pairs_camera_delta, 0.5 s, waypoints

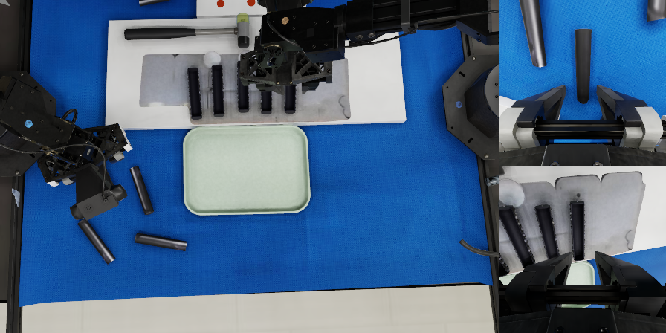R 77 -147 891, 20 19 96, 98 1 -21, 32. L -284 -7 931, 1 19 98, -89 44 -7, 43. Camera 925, 0 -19 -98

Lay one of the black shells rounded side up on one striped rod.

R: position x=-3 y=-4 z=+0 rotation rx=+0.3 ry=-2.7 rz=-1.6 grip=+18 | L: position x=-7 y=-1 z=+8 rotation rx=+0.4 ry=-2.0 rz=+0.3 grip=-34
